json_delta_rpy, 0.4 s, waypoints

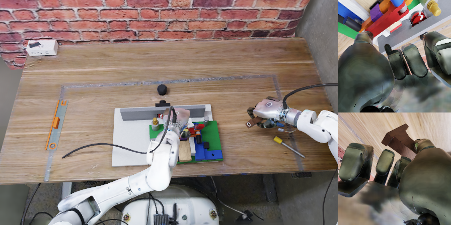R 494 -351 126, 1 28 -96, -88 -46 -14, 19, tips 42 -146 237, 43 -175 238, 32 -140 150, 53 -143 142, 67 -149 120. L 465 -69 157, 11 -30 -95, 99 9 9, 34, tips -8 144 239, -7 188 237, 4 149 142, 22 154 132, 41 162 118. Camera 0 22 1123, 48 -2 -88, -5 -100 0

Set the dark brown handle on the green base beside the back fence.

{"right": {"position": {"x": -34.7, "y": 51.1, "z": 6.3}, "rotation": {"roll": 23.2, "pitch": 9.4, "yaw": -3.9}, "grip": 0.00, "index": {"index_x": 0.0, "index_y": 0.1, "index_z": 0.0}}, "left": {"position": {"x": 0.0, "y": 0.0, "z": 0.2}, "grip": 0.38, "thumb": {"thumb_x": 0.0, "thumb_y": 0.1, "thumb_z": 0.0}, "ring": {"ring_x": 0.0, "ring_y": -0.1, "ring_z": 0.1}, "little": {"little_x": 0.0, "little_y": 0.1, "little_z": 0.0}}}
